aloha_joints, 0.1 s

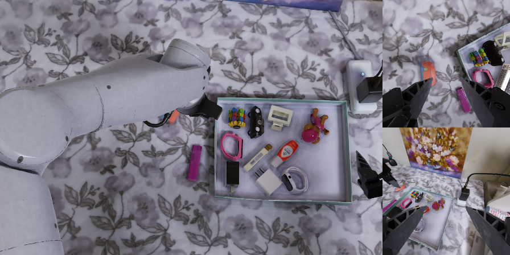R joints 13 26 -45 -132 65 15 -7, 360 -299 205, 80 22 -56, 28 -96 2, 78. L joints -2 -73 37 -74 -137 42 27, 476 51 72, 12 -7 -99, -46 -89 1, 56. Camera 97 40 1091, 32 1 -95, 3 -100 0
[-0.037, -1.278, 0.647, -1.285, -2.400, 0.730, 0.471, 0.72, 0.230, 0.450, -0.780, -2.308, 1.142, 0.253, -0.119, 1.00]

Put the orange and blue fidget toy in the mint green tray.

[-0.018, -1.259, 0.656, -1.232, -2.382, 0.740, 0.438, 0.73, 0.230, 0.450, -0.780, -2.308, 1.142, 0.253, -0.119, 1.00]
